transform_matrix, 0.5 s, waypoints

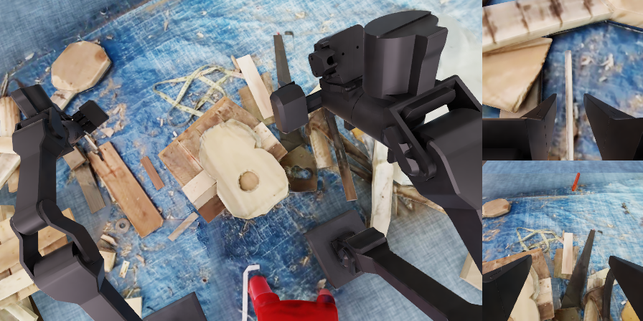R 349 -231 326, 76 2 -66, 1 -100 -2, 86. L 596 268 22, 43 12 -89, 27 -96 0, 31. Camera 203 -36 719, 16 -9 -98, -45 -90 0
right matrix: 0.655 0.005 0.755 0.349 -0.010 -1.000 0.016 -0.231 0.755 -0.018 -0.655 0.326; gripper: 0.086
left matrix: 0.860 0.274 0.430 0.596 0.244 -0.962 0.125 0.268 0.448 -0.002 -0.894 0.022; gripper: 0.031

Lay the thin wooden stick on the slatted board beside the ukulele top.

right matrix: 0.654 0.006 0.756 0.349 -0.010 -1.000 0.016 -0.231 0.756 -0.018 -0.654 0.326
left matrix: 0.860 0.276 0.430 0.597 0.246 -0.961 0.125 0.268 0.447 -0.002 -0.894 0.011; gripper: 0.030
